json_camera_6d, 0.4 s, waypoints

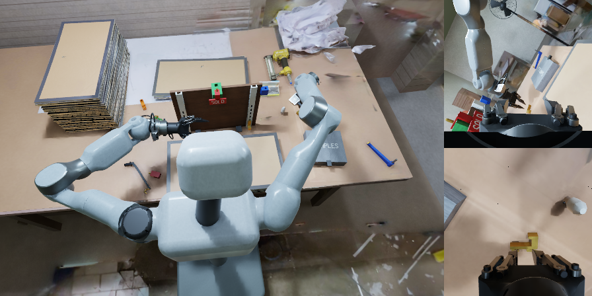R 456 -212 1430, 27 25 93, -62 -69 37, 27. L -70 -90 1132, 97 -3 23, -10 84 53, 65. Camera 1215, -1 -47 -88
{"right": {"position": [0.456, -0.212, 1.430], "rotation": [-0.731, 0.681, 0.033, -0.624, -0.688, 0.370], "gripper": 0.027}, "left": {"position": [-0.070, -0.090, 1.132], "rotation": [0.206, 0.542, -0.815, -0.101, 0.840, 0.533], "gripper": 0.065}}

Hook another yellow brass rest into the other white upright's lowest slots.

{"right": {"position": [0.456, -0.209, 1.432], "rotation": [-0.732, 0.681, 0.031, -0.624, -0.687, 0.372], "gripper": 0.028}, "left": {"position": [-0.070, -0.090, 1.132], "rotation": [0.206, 0.540, -0.816, -0.101, 0.841, 0.531], "gripper": 0.065}}
